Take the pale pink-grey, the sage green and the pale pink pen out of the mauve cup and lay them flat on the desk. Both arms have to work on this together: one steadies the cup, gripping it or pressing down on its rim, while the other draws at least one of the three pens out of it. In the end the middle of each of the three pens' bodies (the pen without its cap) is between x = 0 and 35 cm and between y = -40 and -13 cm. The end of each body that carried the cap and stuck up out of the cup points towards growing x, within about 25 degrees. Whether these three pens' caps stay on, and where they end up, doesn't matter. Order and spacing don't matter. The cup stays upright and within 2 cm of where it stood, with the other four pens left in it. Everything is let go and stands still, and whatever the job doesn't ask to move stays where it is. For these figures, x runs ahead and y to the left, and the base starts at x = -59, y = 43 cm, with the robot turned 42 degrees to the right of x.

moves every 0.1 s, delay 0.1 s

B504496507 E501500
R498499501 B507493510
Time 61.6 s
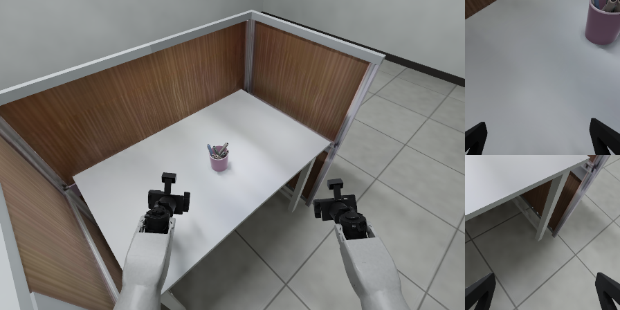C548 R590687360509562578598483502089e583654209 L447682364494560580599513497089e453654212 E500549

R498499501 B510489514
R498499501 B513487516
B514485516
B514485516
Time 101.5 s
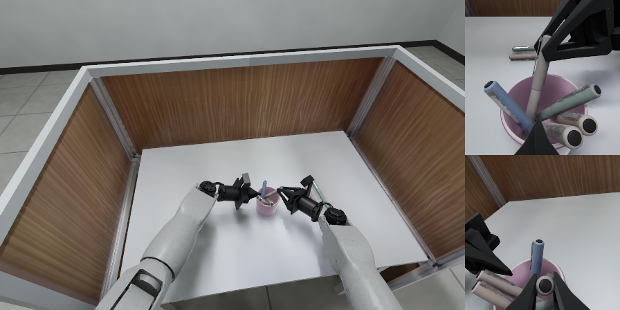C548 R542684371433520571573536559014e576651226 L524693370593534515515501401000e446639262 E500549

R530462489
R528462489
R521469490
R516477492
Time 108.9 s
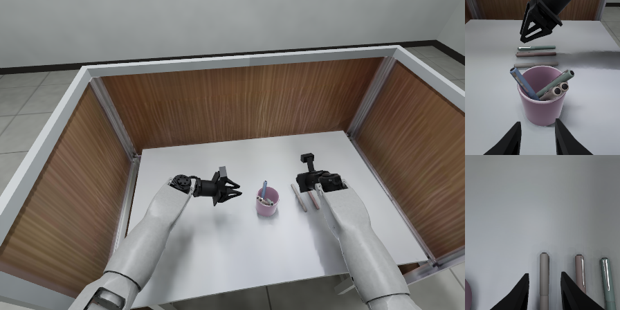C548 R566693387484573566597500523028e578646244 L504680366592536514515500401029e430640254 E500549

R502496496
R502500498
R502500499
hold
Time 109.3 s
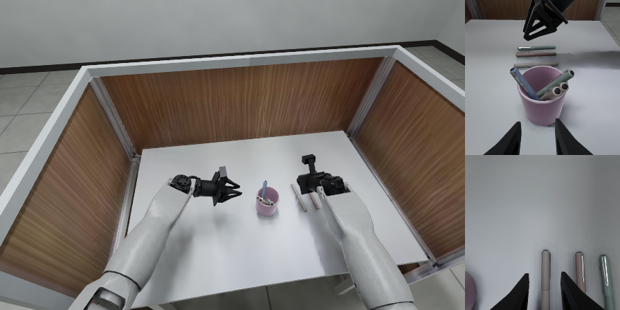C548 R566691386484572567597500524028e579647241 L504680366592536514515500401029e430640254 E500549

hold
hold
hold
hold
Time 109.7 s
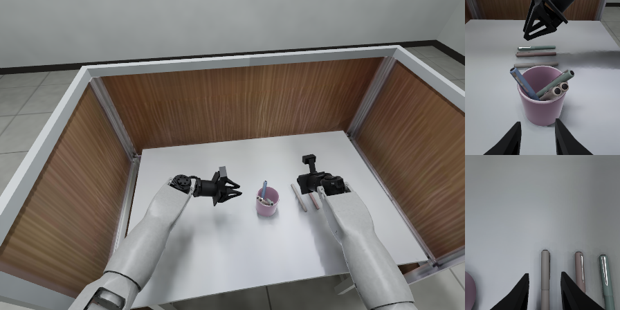C548 R566691386484572567597500524028e579647241 L504680366592536514515500401029e430640254 E500549

hold
hold
hold
hold
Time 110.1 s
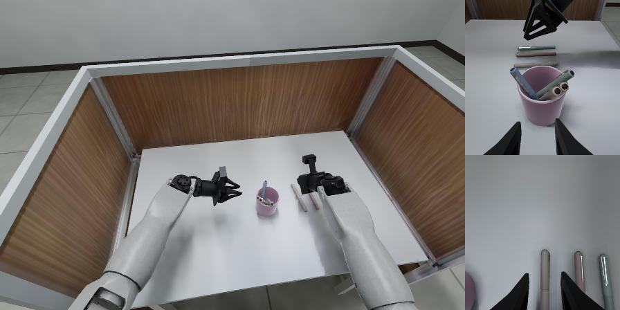C548 R567691386484572567597500524028e579647241 L504680366592536514515500401029e430640254 E500549

hold
hold
hold
hold
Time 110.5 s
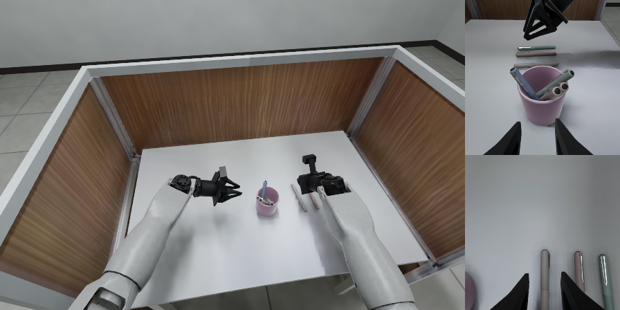C548 R567691386484572567597500524028e579647241 L504680366592536514515500401029e430640254 E500549

done
